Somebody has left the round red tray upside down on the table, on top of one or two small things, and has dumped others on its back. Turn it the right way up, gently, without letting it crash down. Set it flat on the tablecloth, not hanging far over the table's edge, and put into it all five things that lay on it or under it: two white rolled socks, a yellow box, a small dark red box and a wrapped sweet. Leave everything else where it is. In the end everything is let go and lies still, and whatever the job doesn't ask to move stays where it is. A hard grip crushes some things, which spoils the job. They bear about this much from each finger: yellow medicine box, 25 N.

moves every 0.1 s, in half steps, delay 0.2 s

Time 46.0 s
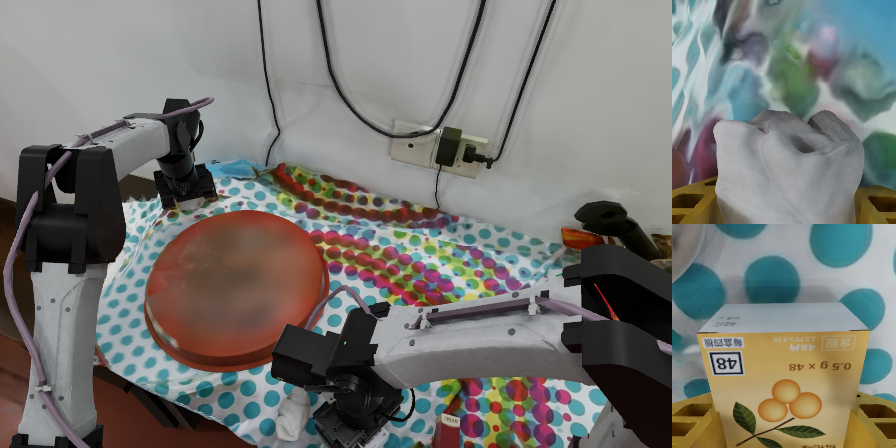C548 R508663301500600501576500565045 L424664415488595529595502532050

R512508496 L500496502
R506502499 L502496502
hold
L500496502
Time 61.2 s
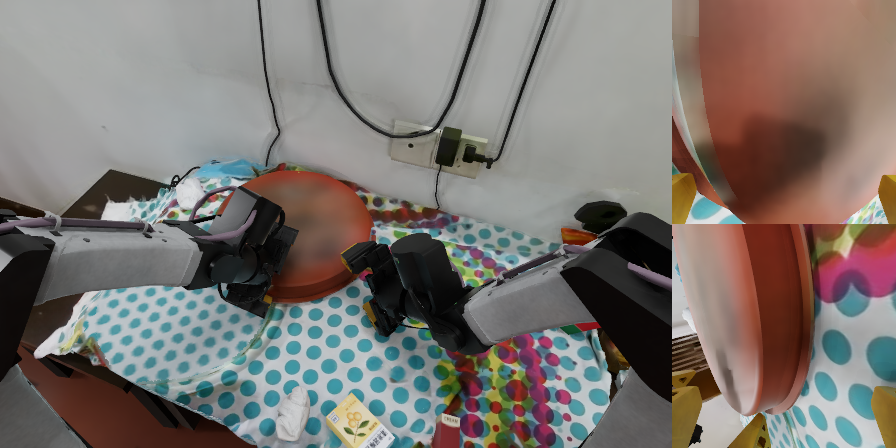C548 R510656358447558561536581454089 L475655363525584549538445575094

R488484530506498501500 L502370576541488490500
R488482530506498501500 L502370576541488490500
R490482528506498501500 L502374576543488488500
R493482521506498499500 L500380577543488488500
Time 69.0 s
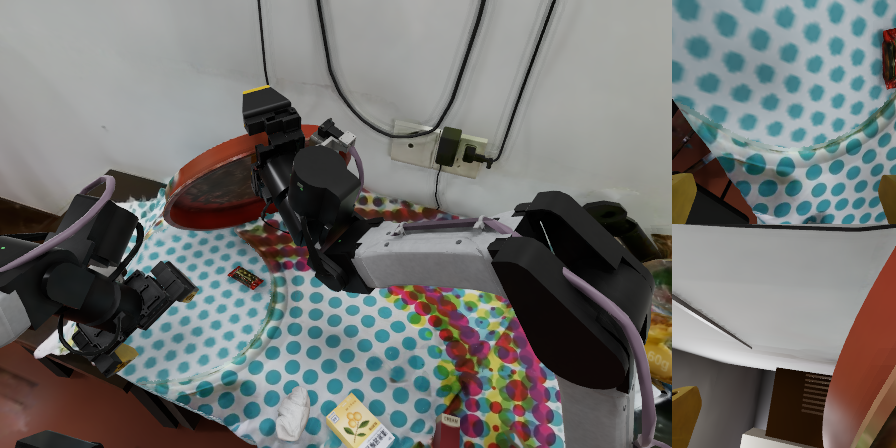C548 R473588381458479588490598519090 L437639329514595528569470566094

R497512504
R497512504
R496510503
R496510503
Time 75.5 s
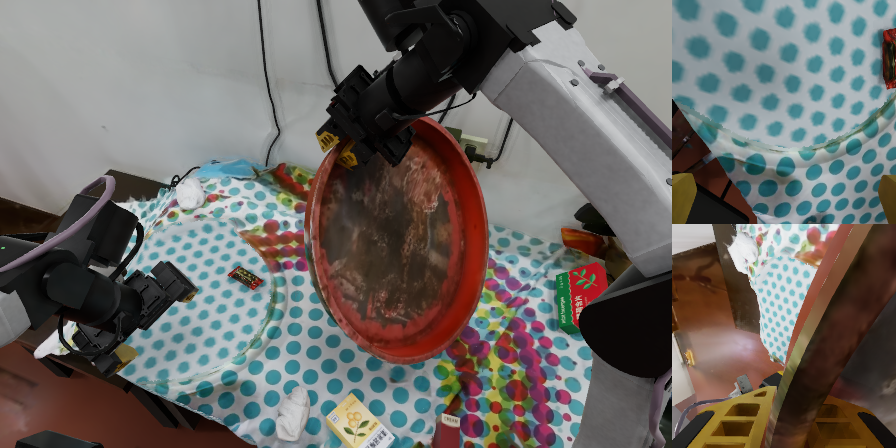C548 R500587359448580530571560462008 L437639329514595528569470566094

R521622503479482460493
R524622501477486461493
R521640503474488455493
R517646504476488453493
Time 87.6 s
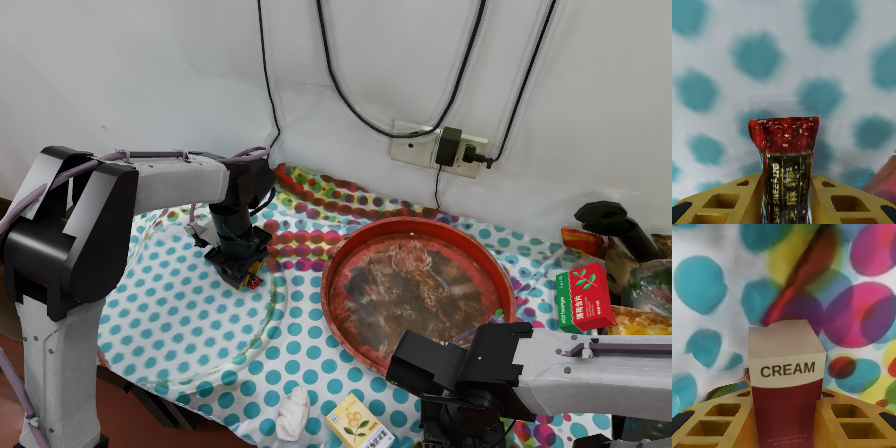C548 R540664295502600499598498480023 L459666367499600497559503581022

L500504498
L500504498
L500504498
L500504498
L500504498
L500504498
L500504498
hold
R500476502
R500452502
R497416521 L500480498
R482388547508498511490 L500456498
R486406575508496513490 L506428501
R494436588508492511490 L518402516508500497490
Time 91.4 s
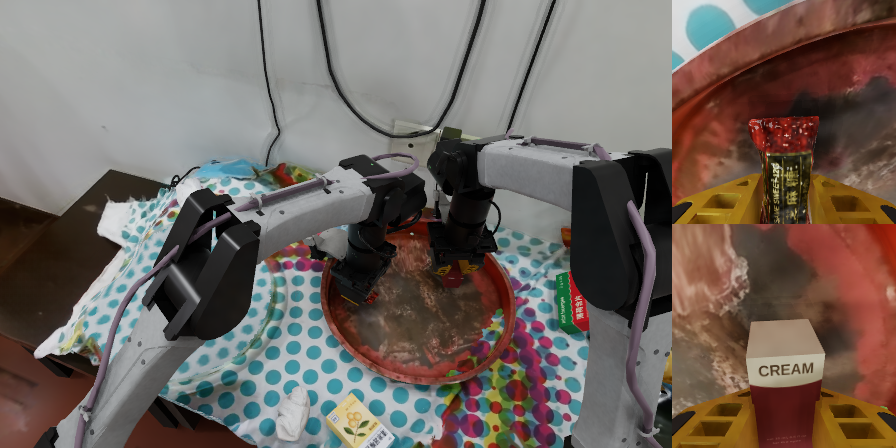C548 R553657365502600498600498500022 L510661355497600496557505582022

R511522507 L504504499
R510522503 L504500501
R512524498 L504500501
R512522496 L504500501
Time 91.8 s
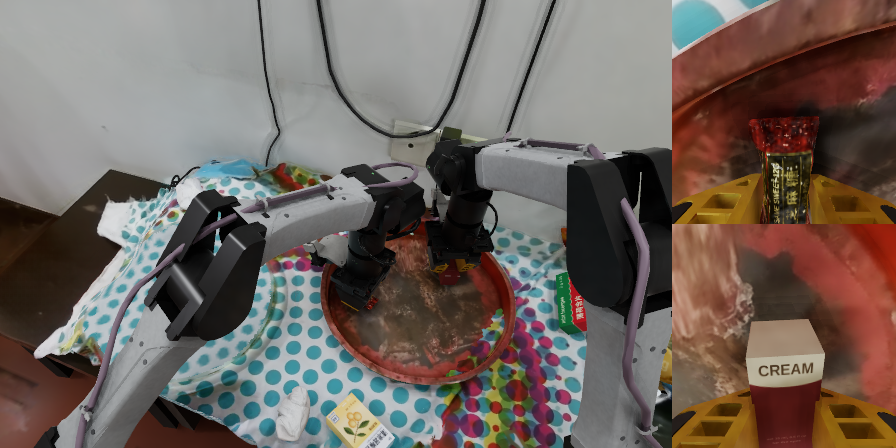C548 R553659367501600501600499500022 L510664355497600496557505582022

R512520498 L504502501
R510514499 L504502501
R512510498 L504502501
R512508498 L504502501
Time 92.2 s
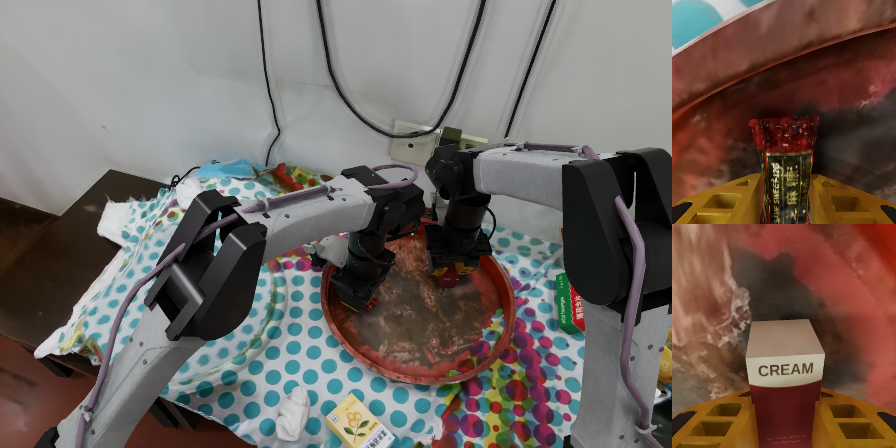C548 R553662367501600501600499500022 L510665355497600496557505582022

R510508499
R510508499
R508506499
R504504499
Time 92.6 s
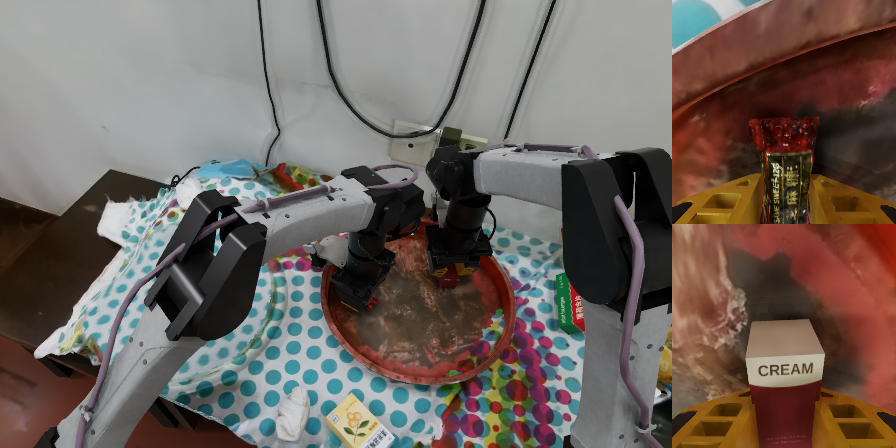C548 R553662367501600500600499499021 L510665355497600496557505582022

hold
hold
hold
R498498500500498500540 L504498501502496498540
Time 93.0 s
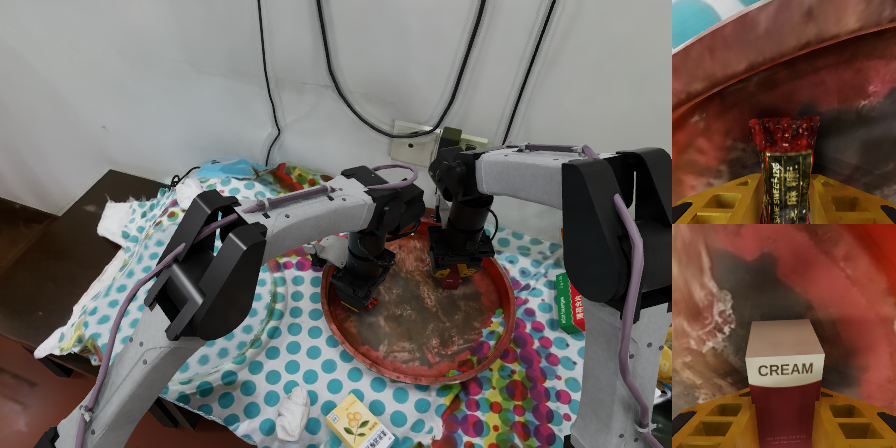C548 R554663367501600499600499498021 L510665355497600496557505582022

R498494500500498500540 L502496500502496498540
R498476500500500500540 L502470500502496498540
R498458500500500500519 L502442500502496498532
R489426493504494501511 L483410520506504497524
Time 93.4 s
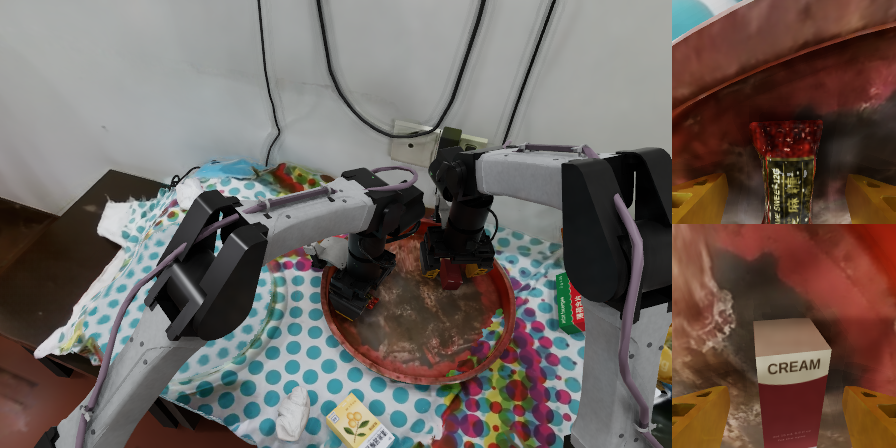C548 R554663367501600499600499499063 L511666355497600496557505582064

R475398495515488506500 L465382541512512496508
R461400483521482507500 L451392557516520496500
R452412474525478509500 L438402577521520493500
R447440451519476508500 L428406580523522493500
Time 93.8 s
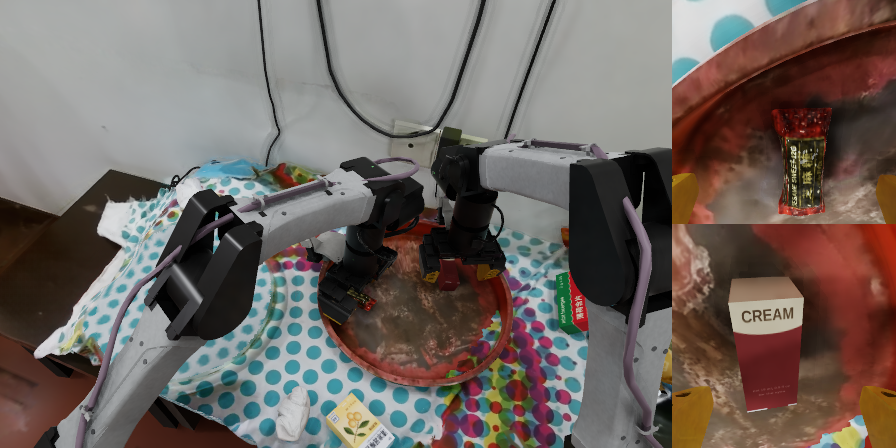C548 R555657363502600495600498500077 L507660354493599493560510580092

R462468457511482505500 L442414562522518495500
R462474457511484505500 L439428557520518497500
R460474455513484506500 L437436555520520497500
R454470442515480506500 L425436560520522497500
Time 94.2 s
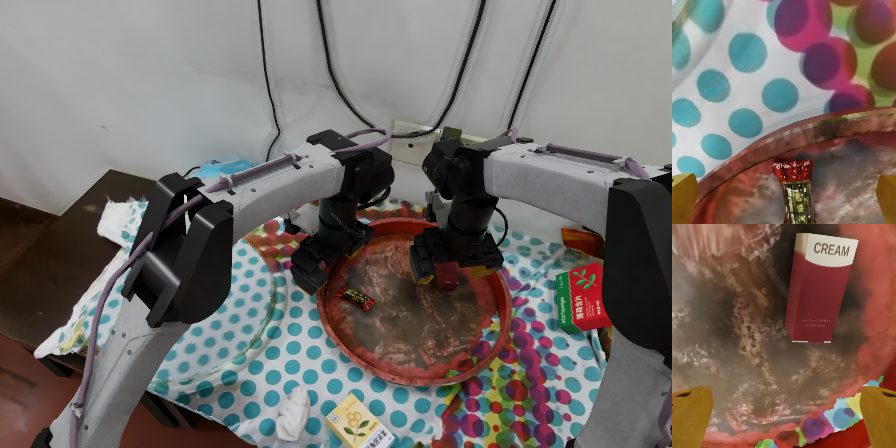C548 R549650356500600502599500511077 L497655363492600497566508574092

R462470459513486506500 L437432555520516497500
R464472458513486506500 L437430557520516497500
R461478453513486506500 L435432557520518497500
R456478439513484506500 L427436560520520497500
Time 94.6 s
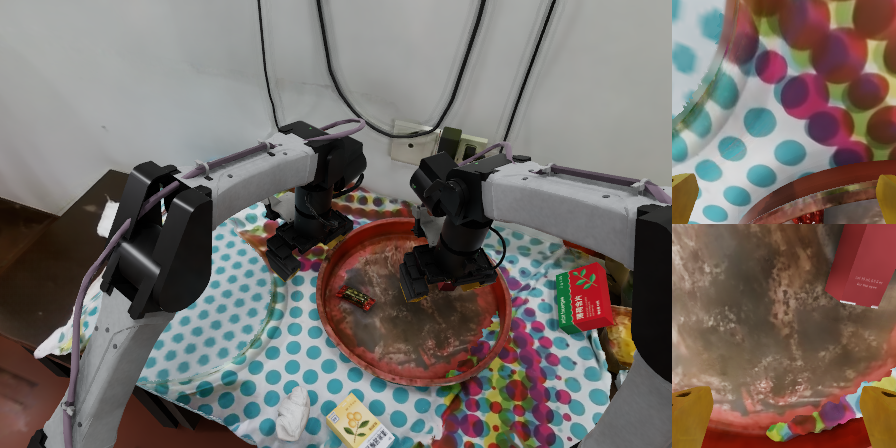C548 R543649348497600506598501520077 L487655370491600500573507569092

R464476456511490505500 L436436551520516497500
R464478458511492505500 L434434553520516499500
R463482452513490504500 L434434553520518499500
R458482441513488506500 L425434560520520499500
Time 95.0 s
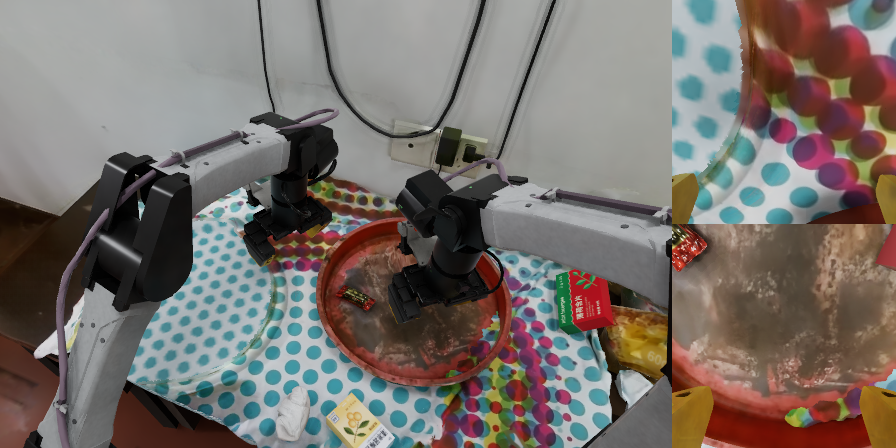C548 R538648340495599509596502529077 L477654377490599503578506563092

R470480460513492504500 L434436551520514499500
R471480462513494504500 L432436551520516501500
R468484456513492504500 L432436553520518501500
R462484445515490506500 L423436559520520501500
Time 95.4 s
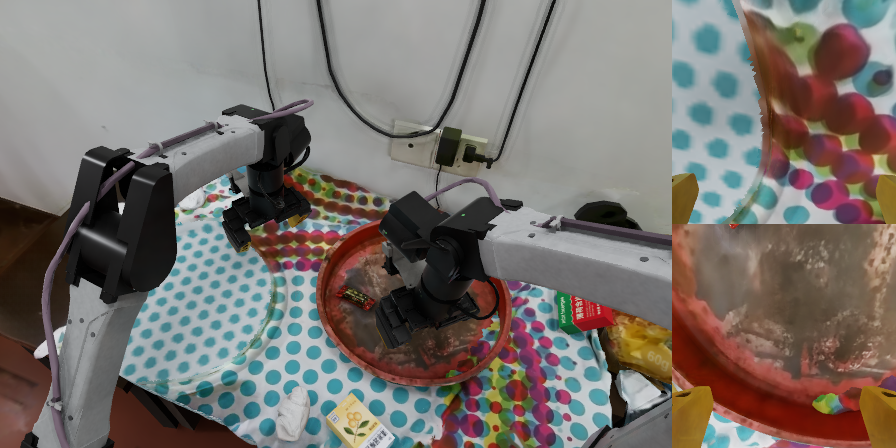C548 R532648332492599512593503537077 L467654384490599506582505556092

R472482459513494504500 L434436551520514501500
R472484459513496504500 L432436551520516501500
R470486456513494504500 L432436553520518501500
R464488444513490506500 L425436560522520501500
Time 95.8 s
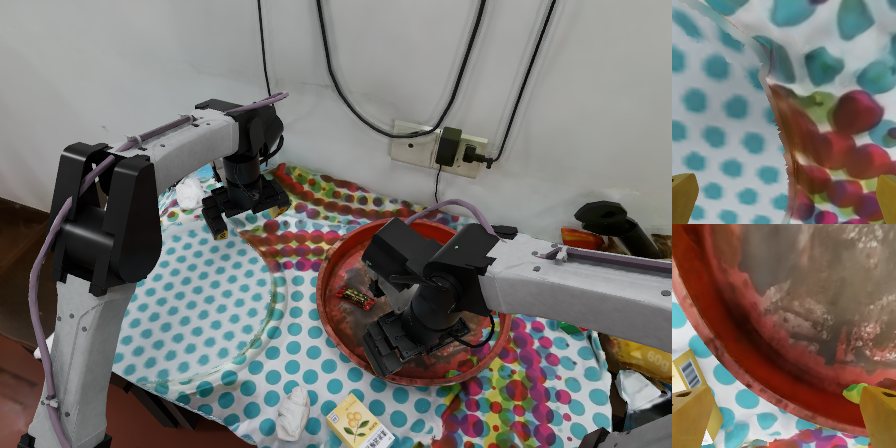C548 R526648324489598514590503544077 L457654390490599510587504550092

R473486461513494506500 L436438553520516501500
R473486463513494506500 L437438555520516501500
R470488458515492506500 L435440559522520501500
R465490446515490506500 L429440570525522503500
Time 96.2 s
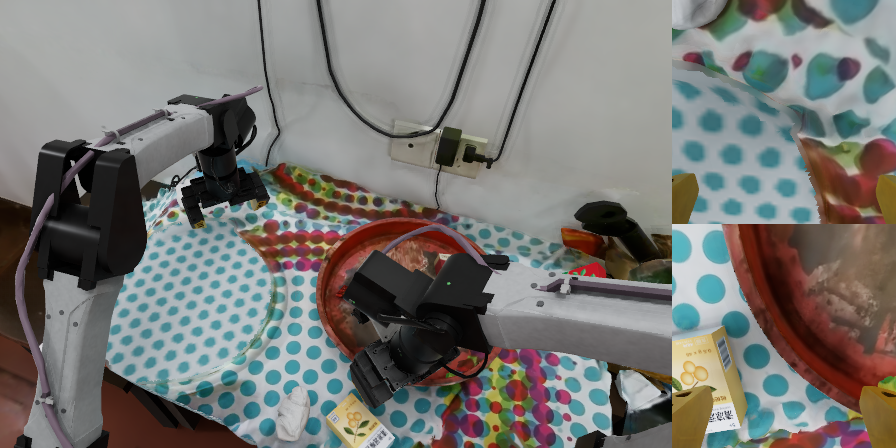C548 R521648316487598517586503552077 L447653396490599513590504543092

R475488461513494506500 L439446557518516502500
R475490467513496506500 L443452556518516502500
R476492469513494508500 L449464553516518502500
R475494465513492508500 L448468551514518502500
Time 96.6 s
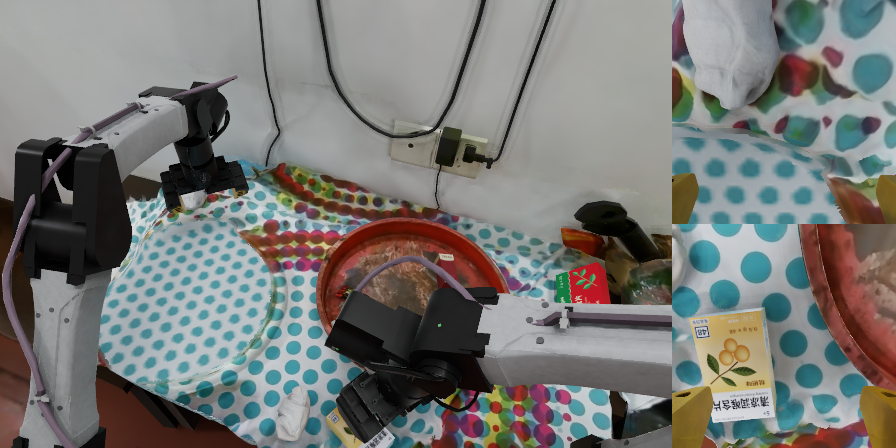C548 R516649308484597519581501559077 L437651403490598520594503535092

R485492478511496507500 L459466542514514500500
R488494483509498507500 L467464539514512500500
R488496487509498507500 L473462536516512500500
R490498487509498505500 L473464536514510500500
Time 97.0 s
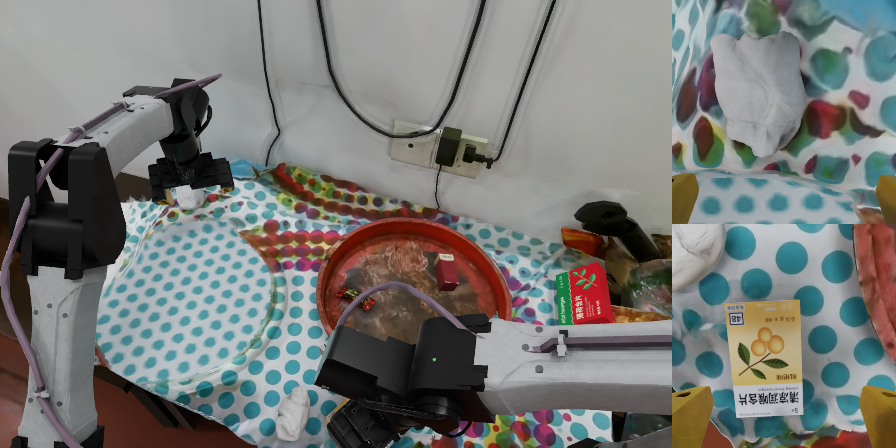C548 R512650302482596522577501564077 L430652408489597522596504528092

R492498489509498505500 L472464532514508498500
R493496495506500503500 L477464527512504498500
R497500496506502503500 L481464527512504498500
R496502499506502503500 L482466529514504498500
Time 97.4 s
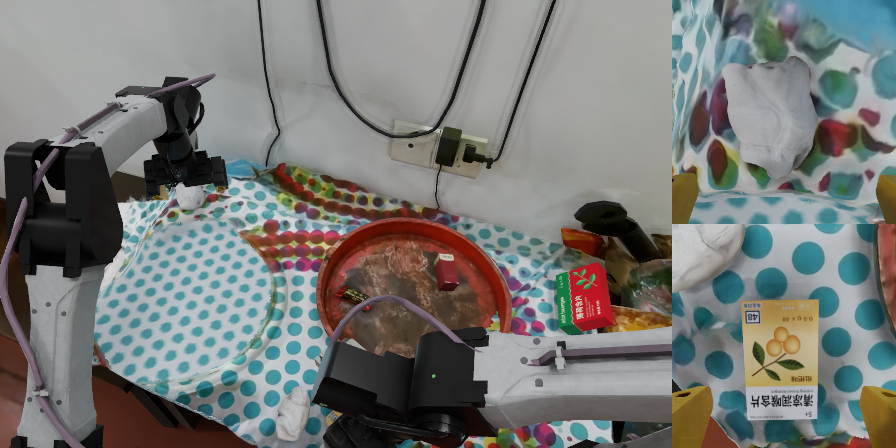C548 R511651300479595523575501566077 L427652410490596524597505522092

R497508496 L480468529514504498500
R500504498 L479466525514502498500
R500504498 L483472520510500497500
R500504498 L488476516510500497500
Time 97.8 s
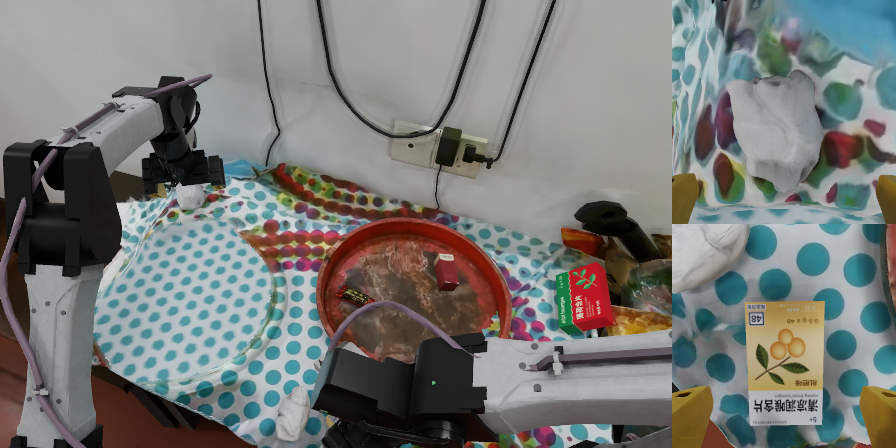C548 R510652300478595524575501566077 L426652412490596526598505520092

R498502498 L490476515510500497500
L490472515510498497500
R498496500 L489472510508498497500
R498496500 L489472510508498497500
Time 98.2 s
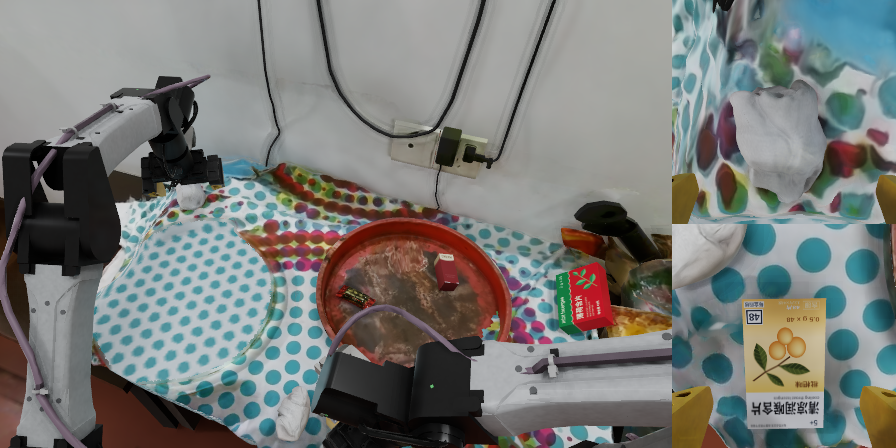C548 R511654300479595524575500566077 L425653413491596528598504518092

R498496500 L489472510508498497500
R500496500 L489472510508498497500
R500496500 L489474510508498499500
R500496500 L493474509506498499500
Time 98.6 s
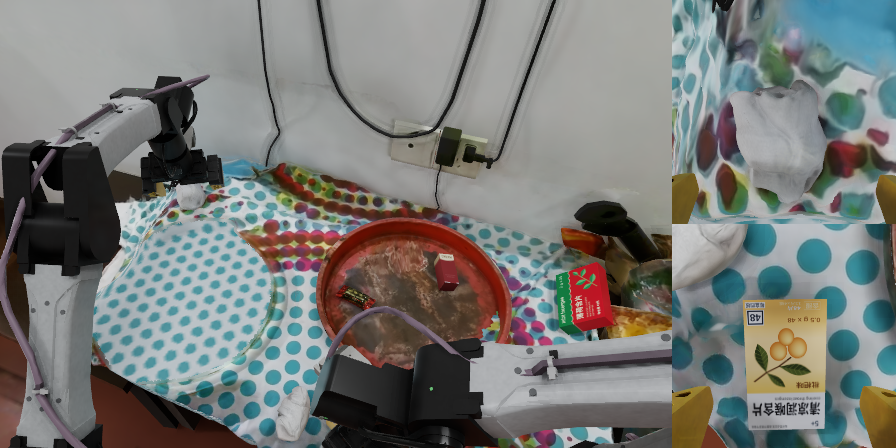C548 R510654300479595525575500566077 L425653413491596528598504519092

R500496500 L499476506
R500496500 L501476506
R498496500 L503478504
R498496500 L500480502
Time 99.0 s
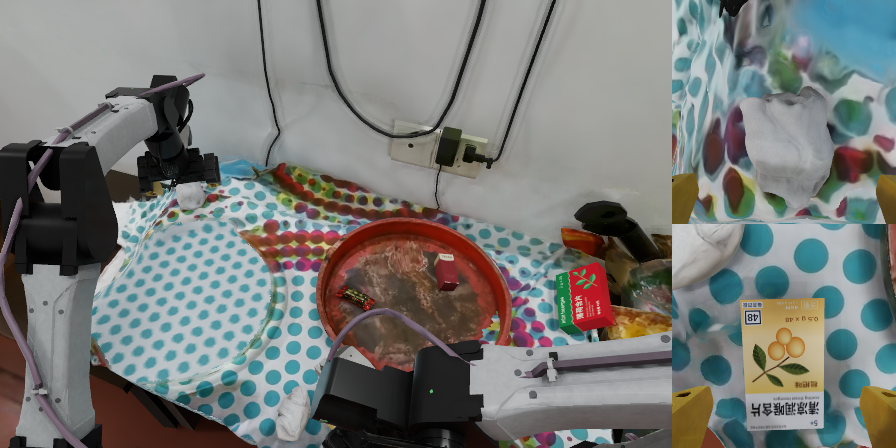C548 R511654300479594526576499565077 L424652414491595529598503519092

R498496498 L500482502
R498496500 L500484502
L502486502
L502490500
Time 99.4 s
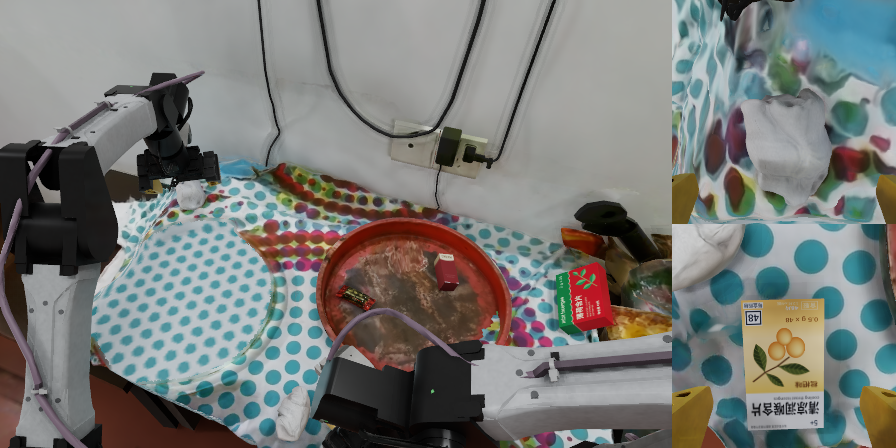C548 R511653300479594526576499565077 L424651414491595529598503519092

L500490502
L500492500
hold
hold
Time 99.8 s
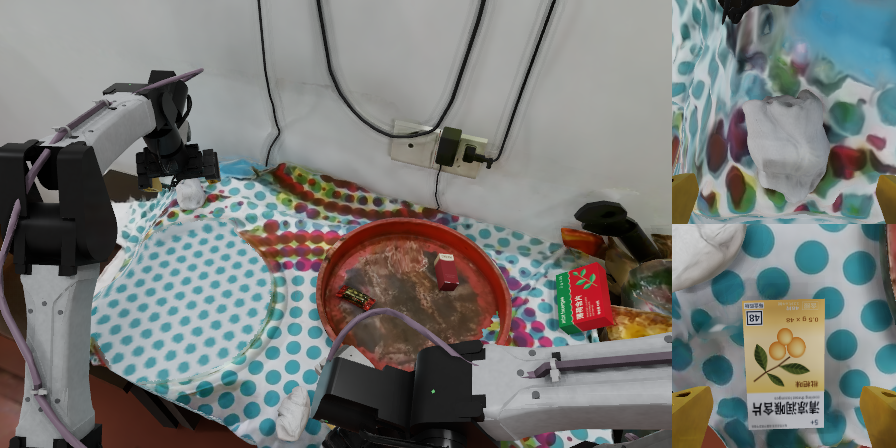C548 R510653300478594526576499565077 L424650415491595530598503520092

hold
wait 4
R496512501 L500520498
R494526503 L500536498500502500500
R498540502 L499554496
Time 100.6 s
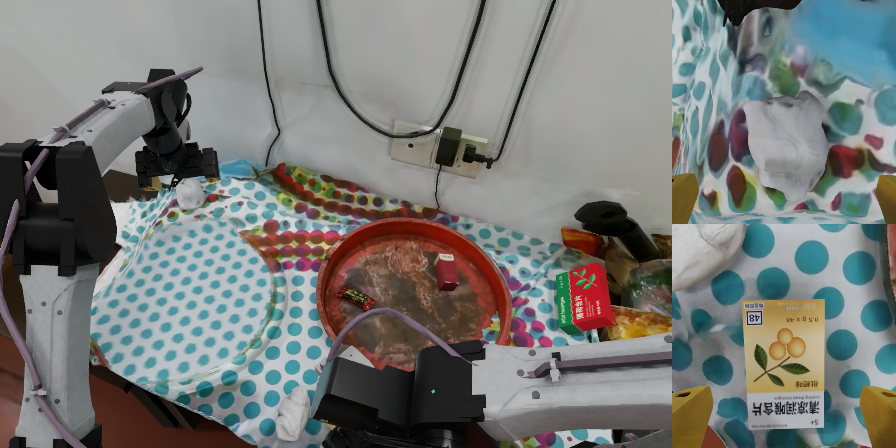C548 R510653300478594526576500565077 L424649415491595530598503520092

R510552499497498492500 L499562490494502501500
R512552498497498490500 L499558490494502501500
R512538500497498490500 L499548492494502501500
R510534501497498490500 L499548490492502501500
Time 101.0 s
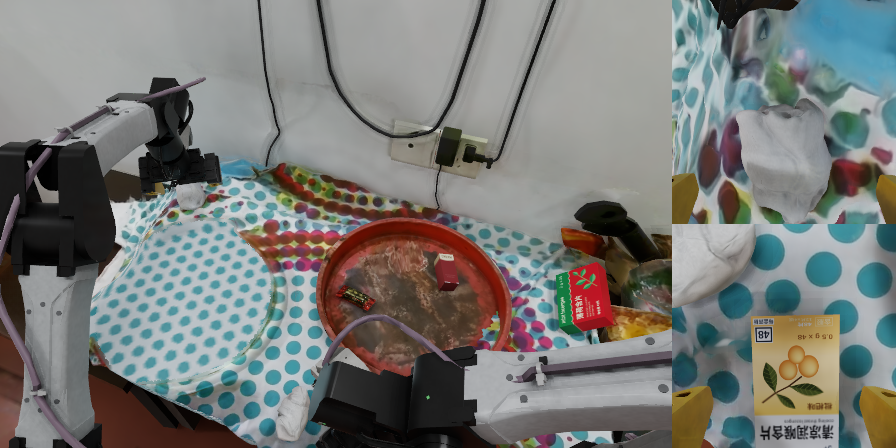C548 R508657300475593527576502566077 L424653416491594533598502520092

R510532501497498492500 L499550492492502501500
R510534501497500492500 L499556490492502501500
R512532500497500492500 L498558488490502501500
R512532502497500492500 L498562486488502500500
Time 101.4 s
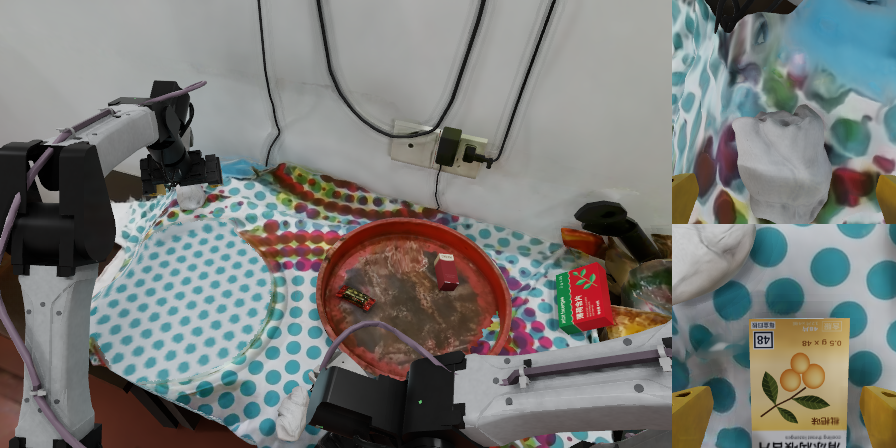C548 R507659300475593527575501566077 L424655417492593535598502520092

R512532502497500492500 L498564488490502499500
R512528502497500492500 L498564488490502501500
R514526500495502493500 L496566484486502502500
R512524500495502495500 L496564484486502502500
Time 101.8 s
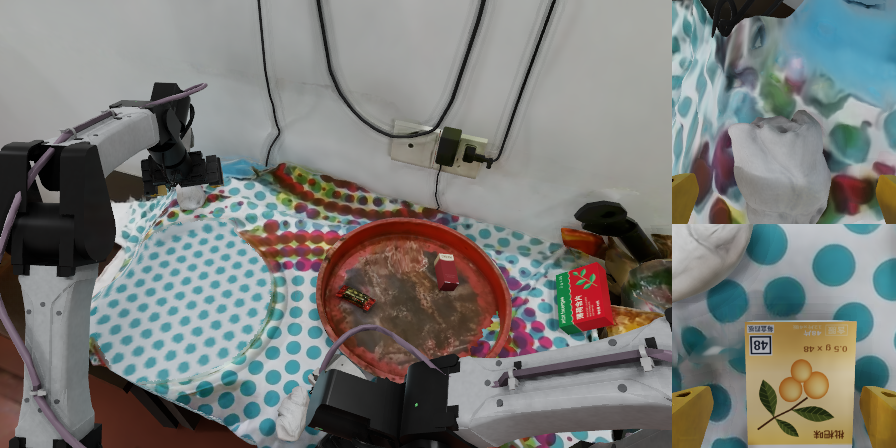C548 R507662301475593527575501567077 L424656417492593536598501519092

R512522500497502494500 L496562486488502502500
R514522500497500492500 L496562486488502502500
R514520500497500492500 L496562486488502502500
R512520500497500492500 L496564482486500502500
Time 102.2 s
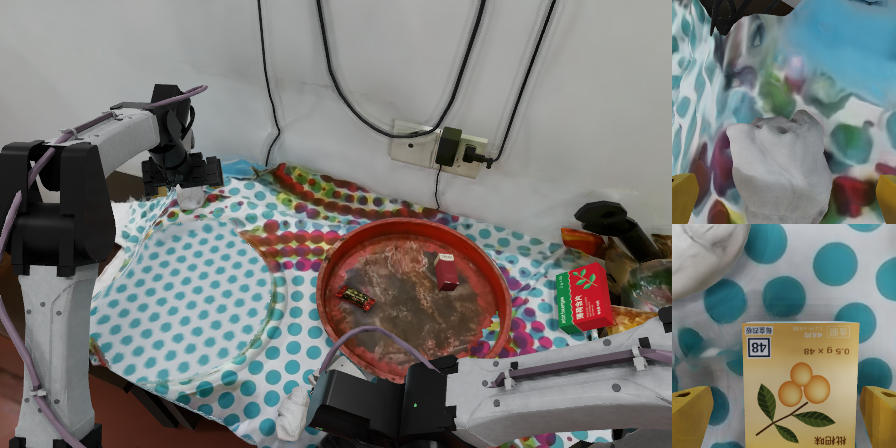C548 R507662301475593526575501567077 L424656417492593536598501519092

R512520500497502492500 L496564482486500500500
R510516499497502494500 L496558484486500500500
R506508499 L496540488490500501500
L499518494
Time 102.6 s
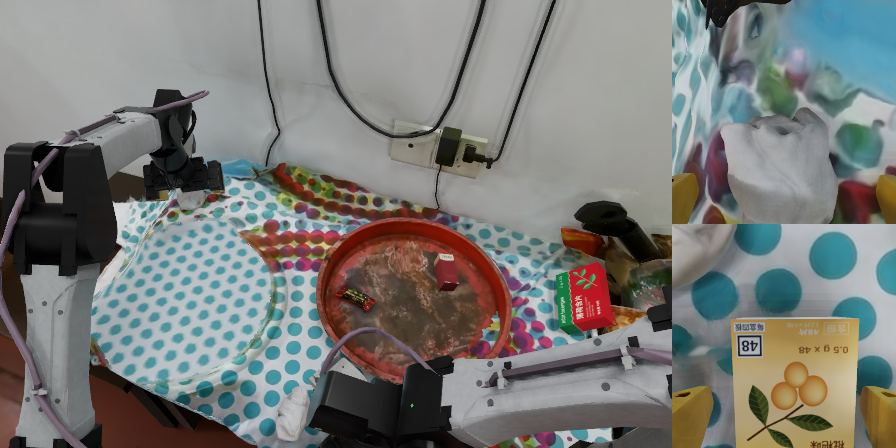C548 R508664301477594526575500567077 L424660416492594533598502519092

hold
L500496502
L500496502
L500496502
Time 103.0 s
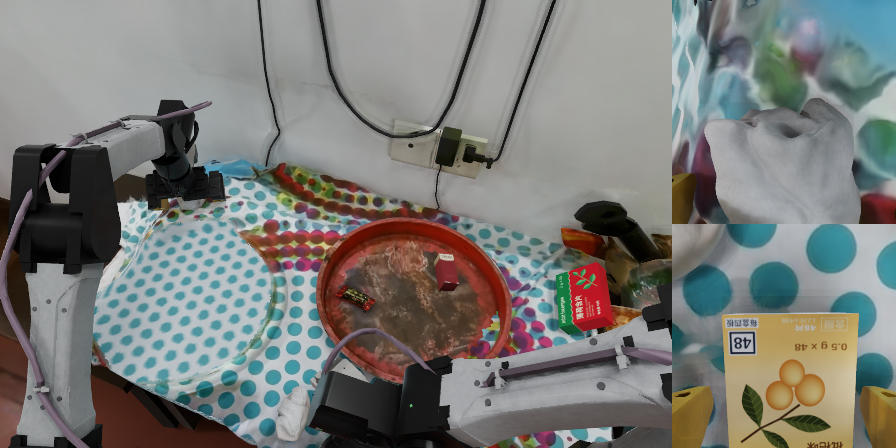C548 R509665301478594525575499566077 L423664415492595530598503519092

L500496502
L500496502
L502496502
L502496502
L502496502
L502496502
L500496502
L500496502
L502496502
L500496502
L500496502
L500496502
L500496502
R500500500500500500495 L500496502502500500495
R500500500500500500495 L500496502502500500495
R500500500500500500494 L500496502502500500494
R500500500500500500494 L500496502502500500494
R500500500500500500494 L500496502502500500494
R500500500500500500494 L500498502502500500494
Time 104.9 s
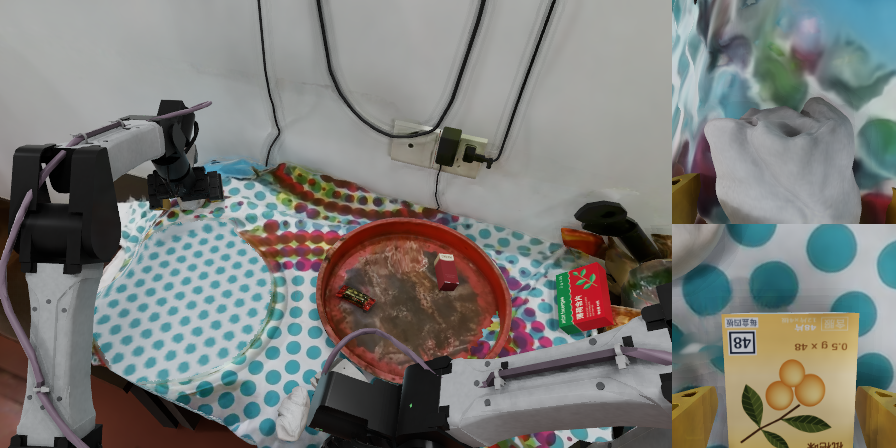C548 R509665301478594525575499566070 L423664415492595530598503519084

R500500500500500500494 L500498502500500500494
R500500500500500500494 L500498500500500500494
R500500500500500500494 L500498500500500500494
R500500500500500500494 L500498500500500500494
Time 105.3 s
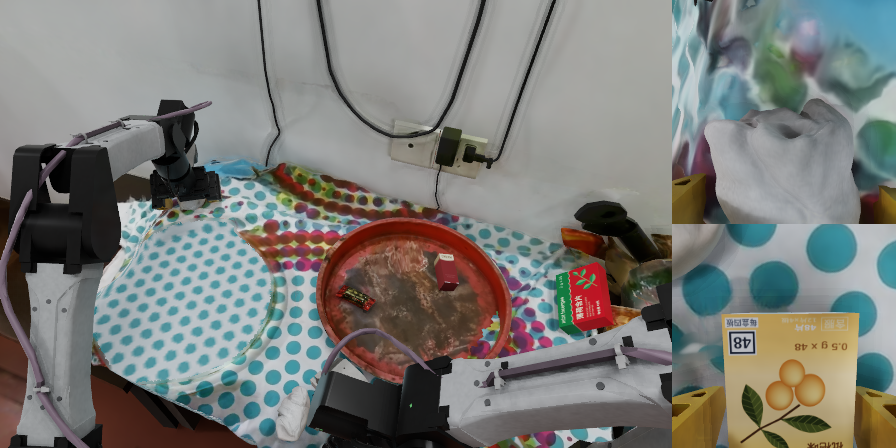C548 R509665301478594525575499566062 L423664415492595530598503519075

R500500500500500500494 L500498500500500500494
R500500500500500500494 L500498500500500500494
R500500500500500500494 L500498500500500500494
R500500500500500500494 L500498500500500500494
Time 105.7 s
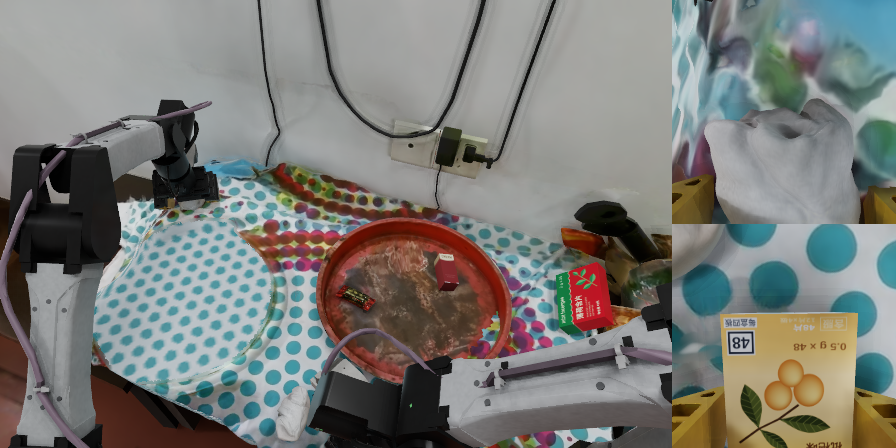C548 R509665301478594525575499566054 L423664415492595530598503519066

R500500500500500500494 L500498500500500500494
R500500500500500500494 L500498500500500500494
R500500500500500500495 L500498500500500500494
L500498500500500500494
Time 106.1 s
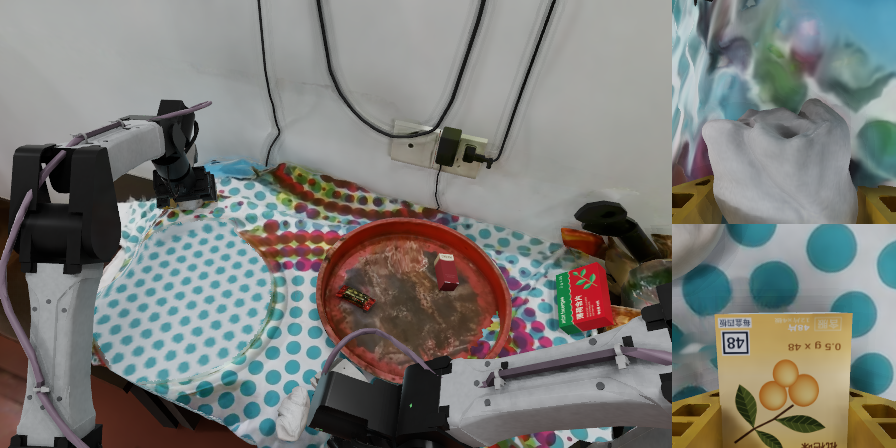C548 R509665301478594525575499566046 L423664415492595530598503519057

L500498500500500500494
L500498502500500500494
L500498502500500500494
L500498502502500500495
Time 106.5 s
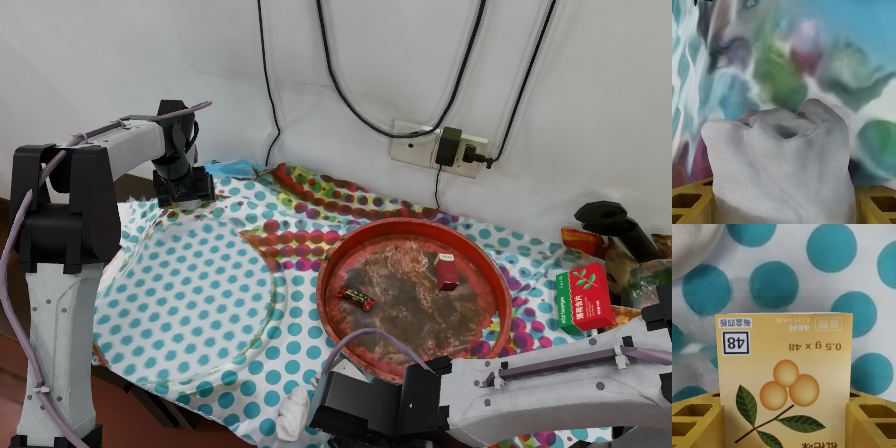C548 R509665301478594525575499566045 L423664415492595530598503519052

L500500500500500500507
hold
hold
hold
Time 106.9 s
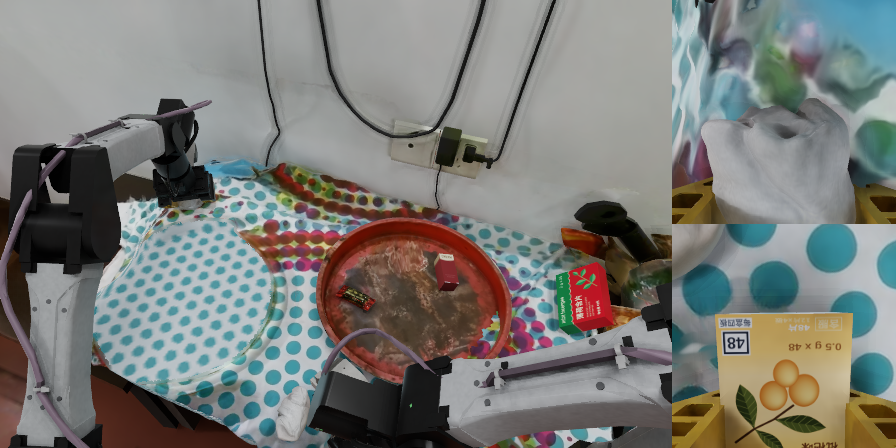C548 R509665301478594525575499566045 L423664415492595530598503519051

hold
R500484500500500500495 L500476500
R500468500500500500507 L500452500
R498436502 L512412500504504499500
R489404506501500506500 L526380501506508499500
R478394519504502516500 L547384492508514499500
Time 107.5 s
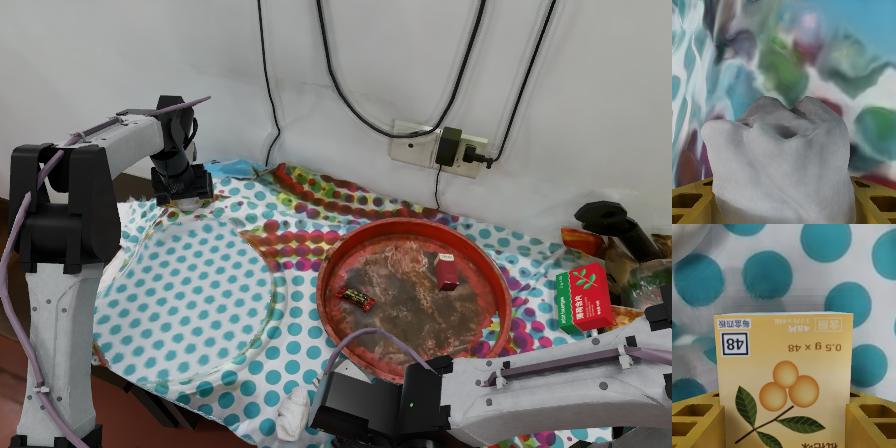C548 R512664300482595524575497566045 L423661414491596527598503519051

R479402527505504520500 L567392491514520498500
R494418529504504514500 L584412481512524498500
R492438519503500510500 L568440481508518499500
R497446525504500512500 L565458475504516499500
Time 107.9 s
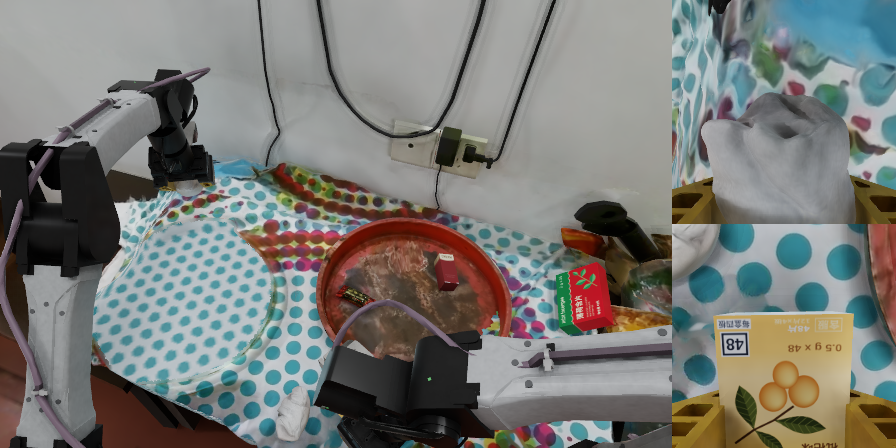C548 R513653302483595525577497564045 L429648412493596528599504513051

R506450531503500510500 L566470467500516500500
R517450540503502510500 L575472458500518500500
R506456527505498509500 L560476464500514500500
R506460527505496509500 L562476463500514500500
